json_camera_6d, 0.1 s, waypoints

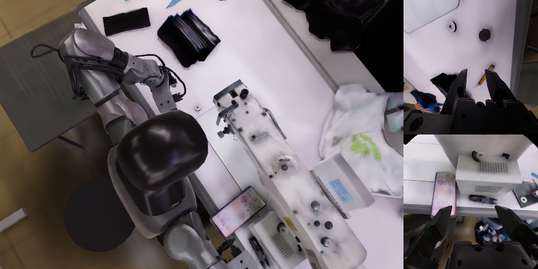R 108 318 914, 54 -25 81, 59 79 -15, 81. L -102 -141 1034, 19 10 98, -94 32 14, 33. Camera 1051, 0 -19 -98
{"right": {"position": [0.108, 0.318, 0.914], "rotation": [0.599, -0.563, -0.570, 0.595, 0.789, -0.154], "gripper": 0.081}, "left": {"position": [-0.102, -0.141, 1.034], "rotation": [0.301, 0.941, -0.152, -0.935, 0.323, 0.145], "gripper": 0.033}}

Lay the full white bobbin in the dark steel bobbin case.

{"right": {"position": [0.108, 0.317, 0.914], "rotation": [0.597, -0.562, -0.572, 0.595, 0.789, -0.154], "gripper": 0.082}, "left": {"position": [-0.089, -0.133, 1.037], "rotation": [0.354, 0.897, -0.266, -0.911, 0.395, 0.117], "gripper": 0.034}}
